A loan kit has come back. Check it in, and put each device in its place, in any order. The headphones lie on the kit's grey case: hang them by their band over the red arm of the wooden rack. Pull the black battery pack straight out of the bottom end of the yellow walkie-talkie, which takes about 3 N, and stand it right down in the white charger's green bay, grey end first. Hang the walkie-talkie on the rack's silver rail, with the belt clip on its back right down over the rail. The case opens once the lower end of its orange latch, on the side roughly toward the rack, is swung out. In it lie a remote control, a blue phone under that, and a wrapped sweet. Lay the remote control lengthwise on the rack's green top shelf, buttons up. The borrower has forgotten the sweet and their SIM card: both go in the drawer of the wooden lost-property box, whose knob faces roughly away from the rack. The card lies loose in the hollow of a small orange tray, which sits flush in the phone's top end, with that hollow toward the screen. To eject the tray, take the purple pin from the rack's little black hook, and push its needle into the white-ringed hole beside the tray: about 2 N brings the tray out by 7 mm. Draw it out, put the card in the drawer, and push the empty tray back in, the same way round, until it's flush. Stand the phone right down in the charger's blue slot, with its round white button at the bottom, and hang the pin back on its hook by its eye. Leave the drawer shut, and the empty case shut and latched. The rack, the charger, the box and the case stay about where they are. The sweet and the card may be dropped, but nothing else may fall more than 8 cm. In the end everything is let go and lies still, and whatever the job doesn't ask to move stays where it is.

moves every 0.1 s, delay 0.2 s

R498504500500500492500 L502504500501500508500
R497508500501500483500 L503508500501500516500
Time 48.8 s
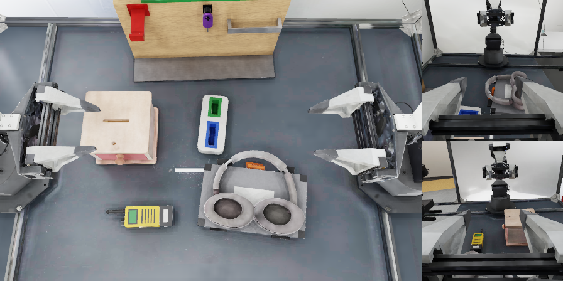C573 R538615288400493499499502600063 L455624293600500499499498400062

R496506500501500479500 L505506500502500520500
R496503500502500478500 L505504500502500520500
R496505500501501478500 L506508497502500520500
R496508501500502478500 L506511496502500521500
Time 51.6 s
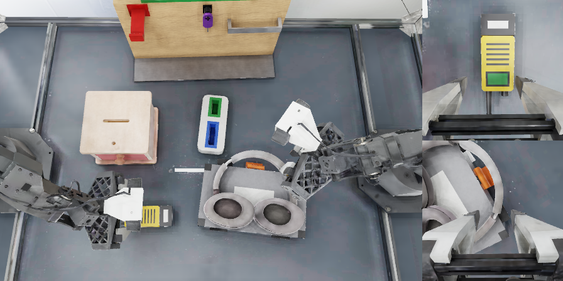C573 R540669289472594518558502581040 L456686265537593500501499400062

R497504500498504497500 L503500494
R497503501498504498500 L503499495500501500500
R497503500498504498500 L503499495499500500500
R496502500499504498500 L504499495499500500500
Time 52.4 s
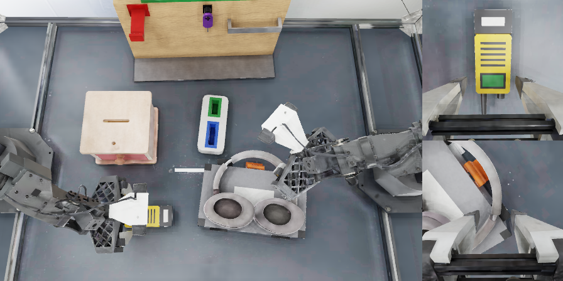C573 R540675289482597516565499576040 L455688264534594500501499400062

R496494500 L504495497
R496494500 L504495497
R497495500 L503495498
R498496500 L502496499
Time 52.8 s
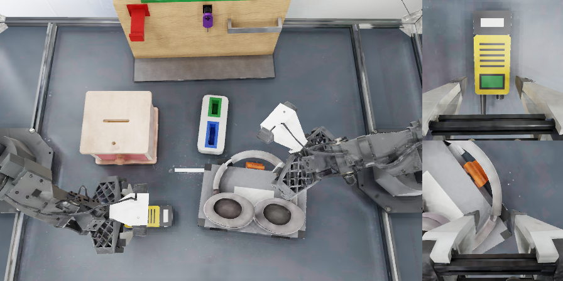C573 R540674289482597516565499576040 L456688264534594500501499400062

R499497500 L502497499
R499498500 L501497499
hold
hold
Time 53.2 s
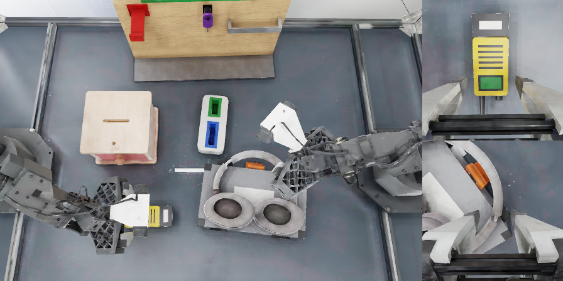C573 R539674289481597516564500577040 L456688263535594499501499400062

hold
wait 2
R499507503 L503506500
R499514506500501500500 L504510500
R499518507 L504514501
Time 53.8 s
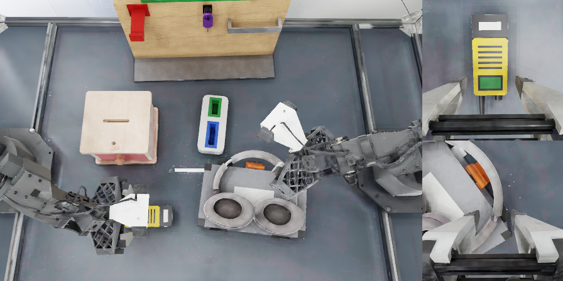C573 R539673289480597516564500577040 L457687263535594499500499400062

R503517506 L503512502
R503515504 L502511503
R504515503 L503510503
R504516503 L503510504
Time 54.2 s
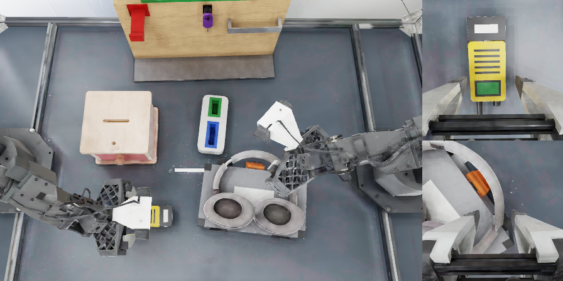C573 R537677290479596516564501577040 L458690262536593498499498400062

R504516503 L503510504
R504516503 L503510504
R504515503 L503510504
R505512503 L503508504
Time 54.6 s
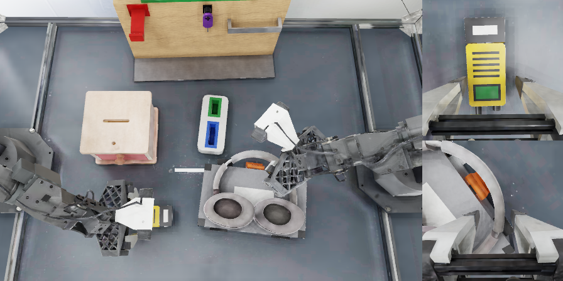C573 R536680291479596516564501577040 L459692262536593498499498400062

R506510502 L502506504
R506508501 L501505504
R506507501 L501504505
R506507501 L501504504
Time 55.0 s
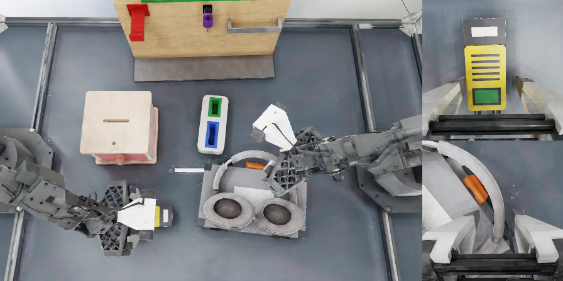C573 R536681291479596516564501577040 L459693262536593498499499400062

R506507501 L500503504
R504505501 L500502502
R502503501
R501502501
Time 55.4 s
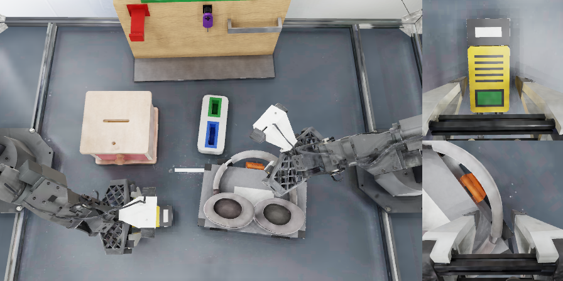C573 R537682291480597516564500577040 L459694263535594499500499400062

hold
R501500500501500500460 L500500500500499501468
R501500500501500500460 L500500500500500501468
R500500499500500500475 L500500500500500501481
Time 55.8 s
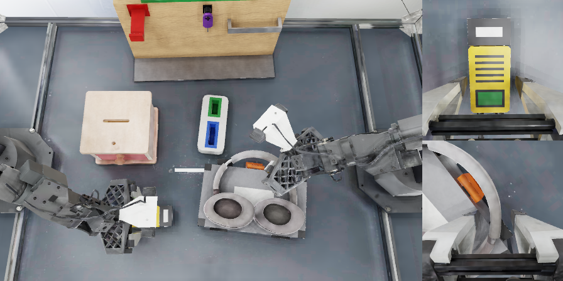C573 R537683292481597517565500576026 L459694263535594499501499400050

R500500499500500500489 L500500500500500500486
R500500499500500500489 L500500500500500500486
R500500499500500500489 L500500500500500500486
hold
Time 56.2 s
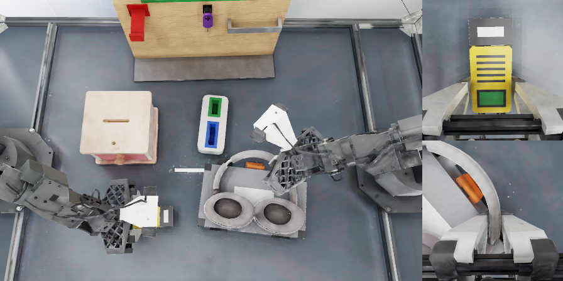C573 R537683292481597517565500576012 L459694263535594499501499400046

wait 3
R500485499
R500470499
R498457499
R490451502503499503490
R484450506506499503490
R483452508507498503490
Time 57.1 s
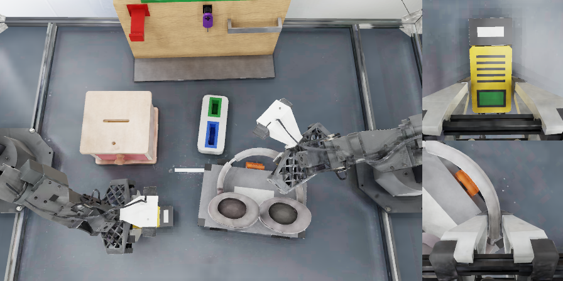C573 R539674292484597519566496575012 L459694263535594499501499400046

R476454515512498502490 L500478500
R470456522517498502490 L500457500
R468464523519497502490 L501446499
R471470521518498501490 L502447498
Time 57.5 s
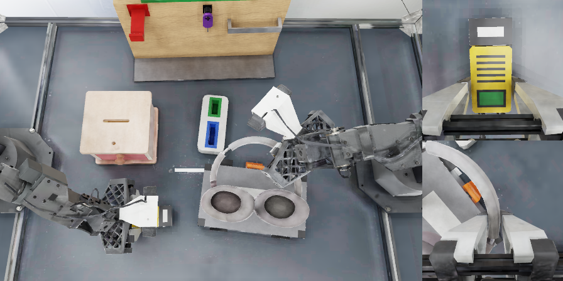C573 R533660297484593532564486576012 L459689264533595500501500400046

R474474518515498501490 L502453498
R474474518515499502490 L502454498
R474474519515499502490 L502453498
R475474518515499502490 L502454499
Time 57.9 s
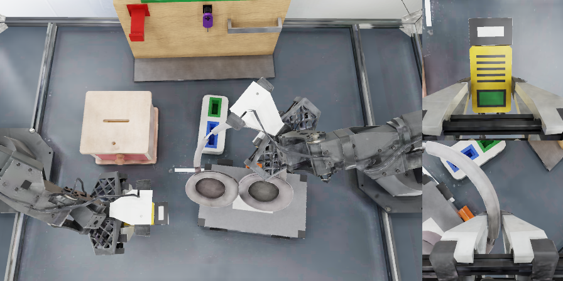C573 R525654304484586549562470573012 L459674264533595500502499400046

R472473521517499502490 L501466499
R469471524519498501490 L502478499
R476476518515499502490 L502487499
R476475519516499502490 L502488499
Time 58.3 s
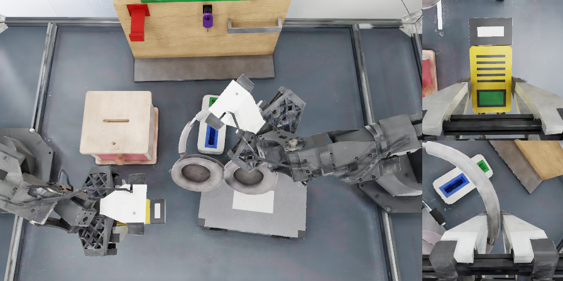C573 R516648311484575565560456567012 L458663264532595500502499400046

R472472522518498502490 L502487499
R478476517514499502490 L502489499
R477476520515499502490 L502488499
R474473524519499501490 L502487499
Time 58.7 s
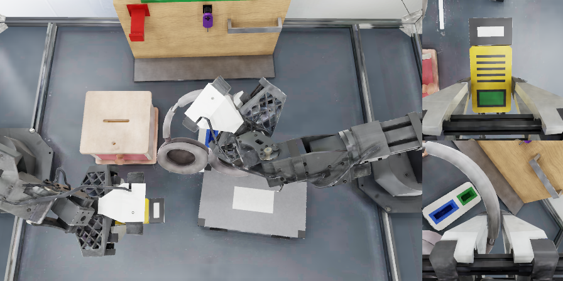C573 R509643316482562576558444559012 L458662264532595500502499400046

R469471529522498501490 L503486499
R468471531523499501490 L503485498
R468471532523499502490 L502486499
R469472532524499502490 L502485499
